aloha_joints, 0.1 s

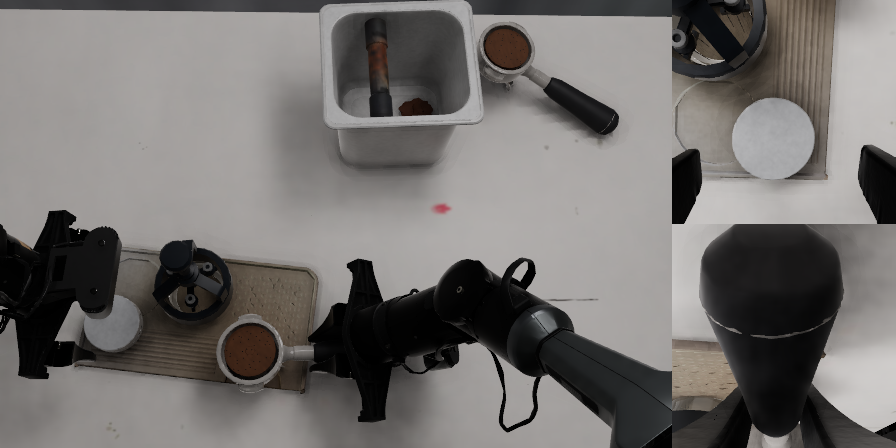R joints 31 110 -56 61 38 71, 267 -1 48, -4 63 -77, -100 -3 2, 25. L joints -1 104 -63 -18 59 105, 310 243 90, -3 -27 -96, -100 8 1, 86. Camera 100 -9 899, 35 -1 -94, -3 -100 0
[-0.016, 1.822, -1.100, -0.309, 1.027, 1.826, 0.86, 0.539, 1.922, -0.985, 1.067, 0.663, 1.231, 0.25]

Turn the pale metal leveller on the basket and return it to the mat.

[-0.018, 1.810, -1.105, -0.301, 1.024, 1.827, 0.86, 0.539, 1.922, -0.985, 1.067, 0.663, 1.231, 0.00]
